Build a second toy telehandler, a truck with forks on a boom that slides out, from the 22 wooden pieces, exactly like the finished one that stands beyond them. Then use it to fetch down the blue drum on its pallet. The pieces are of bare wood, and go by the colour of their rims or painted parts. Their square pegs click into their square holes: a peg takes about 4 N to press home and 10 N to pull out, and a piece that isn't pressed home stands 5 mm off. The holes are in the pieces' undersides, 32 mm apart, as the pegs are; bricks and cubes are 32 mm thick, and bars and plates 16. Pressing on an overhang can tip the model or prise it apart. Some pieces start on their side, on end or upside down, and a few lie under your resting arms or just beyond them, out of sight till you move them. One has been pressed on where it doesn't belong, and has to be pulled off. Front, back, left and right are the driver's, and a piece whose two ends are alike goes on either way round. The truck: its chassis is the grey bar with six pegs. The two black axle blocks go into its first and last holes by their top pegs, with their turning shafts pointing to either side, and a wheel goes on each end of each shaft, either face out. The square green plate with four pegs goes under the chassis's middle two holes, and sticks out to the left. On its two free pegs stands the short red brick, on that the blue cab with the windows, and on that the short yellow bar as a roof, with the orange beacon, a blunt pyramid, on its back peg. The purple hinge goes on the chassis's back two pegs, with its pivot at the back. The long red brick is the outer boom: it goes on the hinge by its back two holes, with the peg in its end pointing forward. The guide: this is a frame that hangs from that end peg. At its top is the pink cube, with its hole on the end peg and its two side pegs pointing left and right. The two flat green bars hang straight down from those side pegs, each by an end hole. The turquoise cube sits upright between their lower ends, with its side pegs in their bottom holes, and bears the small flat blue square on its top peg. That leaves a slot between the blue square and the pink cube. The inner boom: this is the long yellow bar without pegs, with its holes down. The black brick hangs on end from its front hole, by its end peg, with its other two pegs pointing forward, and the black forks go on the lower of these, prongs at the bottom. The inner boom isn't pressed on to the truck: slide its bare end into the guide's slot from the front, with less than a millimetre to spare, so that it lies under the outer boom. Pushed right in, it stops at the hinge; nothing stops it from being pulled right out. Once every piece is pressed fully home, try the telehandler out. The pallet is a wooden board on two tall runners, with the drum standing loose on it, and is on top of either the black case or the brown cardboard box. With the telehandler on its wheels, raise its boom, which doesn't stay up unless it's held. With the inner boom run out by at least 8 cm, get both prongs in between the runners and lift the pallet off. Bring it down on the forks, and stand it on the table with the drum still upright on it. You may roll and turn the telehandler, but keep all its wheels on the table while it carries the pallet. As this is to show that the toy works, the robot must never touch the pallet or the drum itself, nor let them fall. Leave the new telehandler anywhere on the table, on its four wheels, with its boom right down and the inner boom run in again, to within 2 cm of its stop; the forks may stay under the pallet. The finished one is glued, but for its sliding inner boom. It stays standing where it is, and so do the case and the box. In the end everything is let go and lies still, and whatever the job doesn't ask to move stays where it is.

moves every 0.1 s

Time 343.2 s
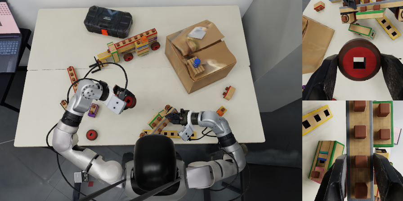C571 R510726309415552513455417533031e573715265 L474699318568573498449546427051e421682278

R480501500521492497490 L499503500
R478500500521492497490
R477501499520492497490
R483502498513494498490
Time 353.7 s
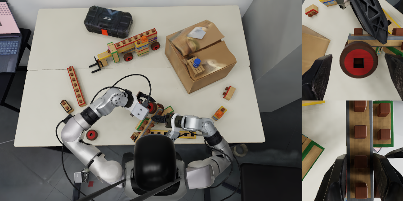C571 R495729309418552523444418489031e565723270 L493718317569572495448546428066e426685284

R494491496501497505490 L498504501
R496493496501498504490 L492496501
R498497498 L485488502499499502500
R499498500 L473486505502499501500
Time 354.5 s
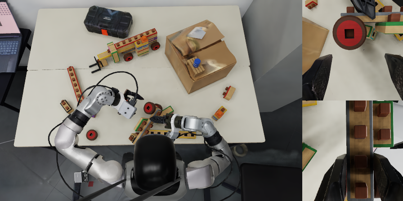C571 R494727308415549521448416487031e564723270 L479715319567574500448547429066e421684278

L460507504508498505500
L461511502508499507500
L461514499507500509500
L461516497507499510500
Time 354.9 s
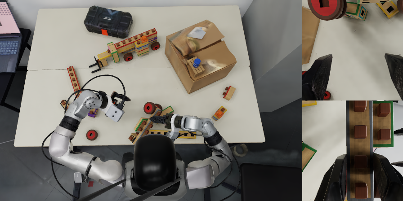C571 R494727308415549521448416487031e564723270 L466719319561579507445549432066e418684271

L463519494506500511510
L464522491505500513510
L465524490503500514505
L466525487502501514500
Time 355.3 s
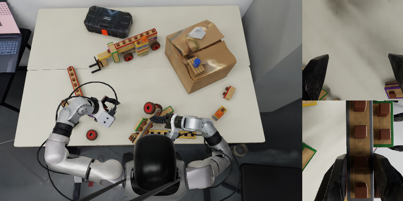C571 R494727308415549521448416487031e564723270 L453726316548587513439544434075e416683265

L467526484501502515500
L468526483500502515500
L469526482499503515500
L469527481498503516500
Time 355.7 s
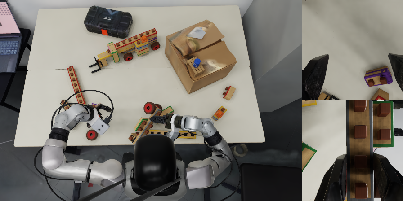C571 R494727308415549521448416487031e564723270 L442734311533594513431533436075e415682261

L469526480497503515500
L469526479497503515500
L470525479496504515500
L472523479496504514500
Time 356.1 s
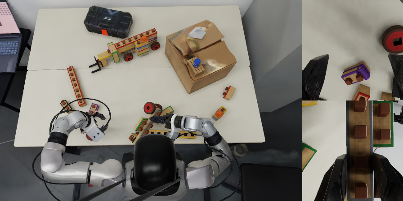C571 R494727308415549521448416487031e564723270 L432742305517598509424519438075e415681258

L480517485496503510500
L482514486497502508500
L484513487497502507500
L484513487496502507500
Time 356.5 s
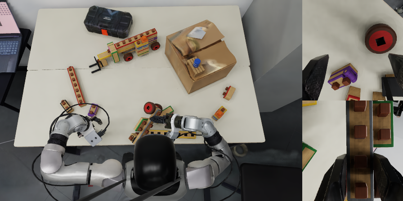C571 R494727308415549521448416487031e564723270 L427746301509599506420511440075e415681257

L485511489496501507500
L487510490497501506500
L490509490497501505500
L490508491497500504500
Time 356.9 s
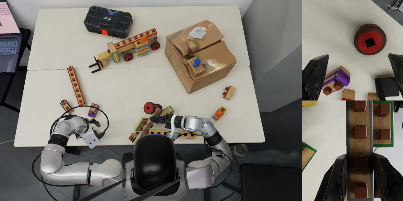C571 R494727308415549521448416487031e564723270 L424749299504600504419505442075e415681257

L490507491497500504500
L490507491498500504500
L491507491498500504500
L493505493498500503500
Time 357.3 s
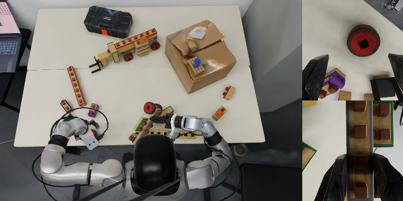C571 R494727308415549521448416487031e564723270 L423750298501600503418502443075e415681257

L494504494
L495503495
L496503495
L496503495
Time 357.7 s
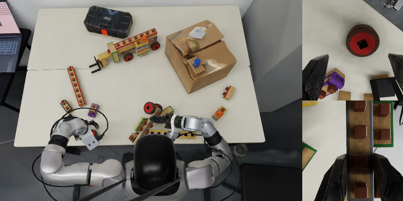C571 R494727308415549521448416487031e564723270 L422751297500600503418502443075e415681257

L497503495
L497502496
L498501498
L498500499
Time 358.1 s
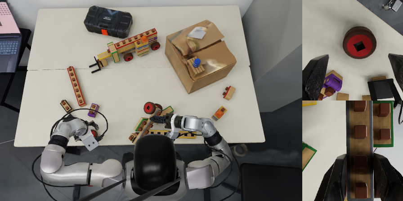C571 R494727308415549521448416487031e564723270 L422751296499600501418500443075e415681257

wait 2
L499508499
L499516500
L499520501
L499519502
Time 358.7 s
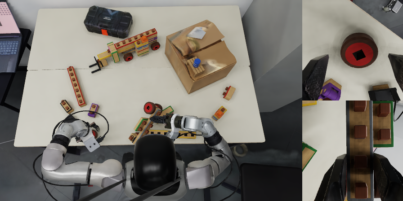C571 R494727308415549521448416487031e564723270 L422756296500600500418500443075e415682258

L498515502
L498513502
L499509502
L499507502
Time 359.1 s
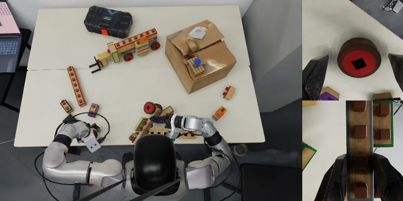C571 R494727308415549521448416487031e564723270 L422761296500600501418500443075e415684260

L499504502500500500460
L499502502500500500460
L499501501500499500460
L500500501500500500460
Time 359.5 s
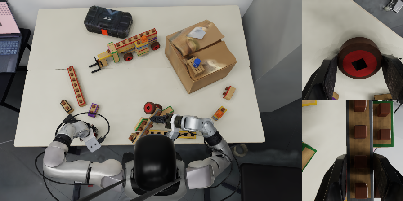C571 R494727308415549521448416487031e564723271 L421761296499600501418500443051e415684260

L501500501500500500460
L500500501500500500460
R496491514 L501490501
R491482528499499500490 L501479501
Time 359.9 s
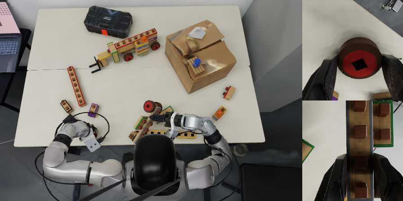C571 R493725312416549523448416485031e564722273 L421760296498600501418499443051e415684260

R489479532 L509468502502501496490
R491485526496500500490 L519464502503502492490
R493488524497500500490 L525463502503504490490
R495492515 L520474502502503493490
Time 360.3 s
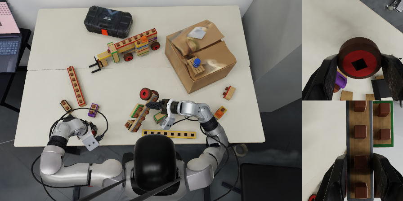C571 R490718322416549522448416486031e560717284 L424748297504600504417506444051e415680256

R498497506 L520474502502504492490
L523470502503504491490
R499497499 L527464503504504488490
R499497499 L521474502503503491490
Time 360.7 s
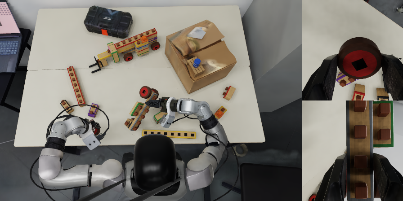C571 R490719323416549522447416487031e559716285 L430740298512599506416513447051e416678253

R499497499 L524475503503504490490
R499498499 L528473503505505488490
L533468505506506485490
L537472505506507484490
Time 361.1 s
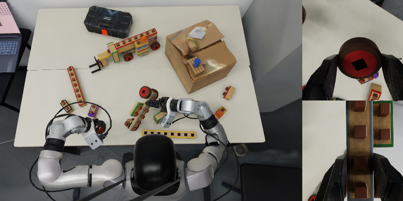C571 R489718323415549521448416487031e559716285 L440730299527596510416528453051e416677252

L542477506506507484490
L541481505505507485490
L529487504504504490490
L524492504503503492490
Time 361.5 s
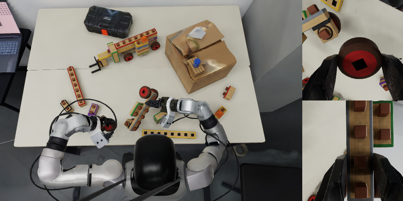C571 R489718322415549521448416487031e559716285 L451725300540591512418542460051e416678253

L523495504503502493490
L524495504503503492490
L521495504503503494490
L517496504502502495490
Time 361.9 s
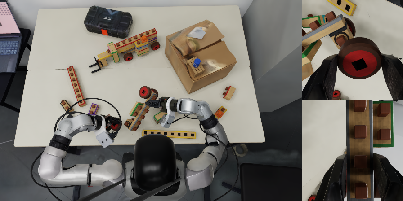C571 R489718322415549521448416487031e559716285 L458725301547587513421548463051e416678255

L514497503502502496490
L512497502502502496490
L511497502502502497490
L511497502502501497490
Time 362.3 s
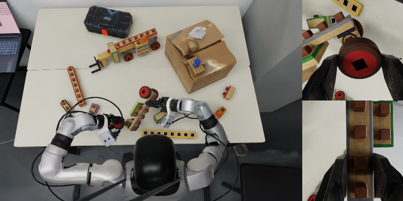C571 R489718322415549521448416487031e559716285 L461725303550585514422552464051e415679256

L511497502502501497490
L509497502502501498490
L506497501
L504497501
